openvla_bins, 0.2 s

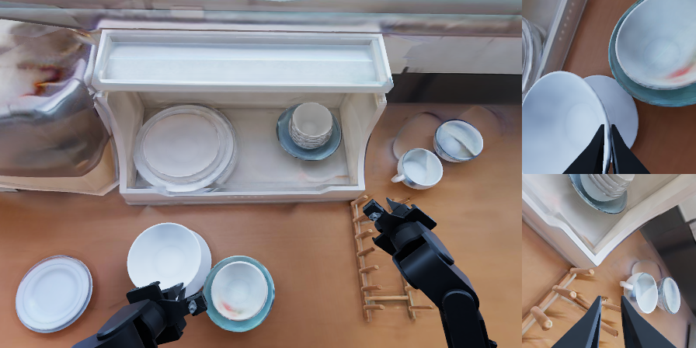R 262 67 680, -5 -49 87, 62 -69 -36, 20. L -158 222 628, 25 -17 95, 39 92 6, 7. Camera 782, 5 -38 -92

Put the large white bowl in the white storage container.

128 128 128 128 128 128 52 129 126 126 130 128 129 0
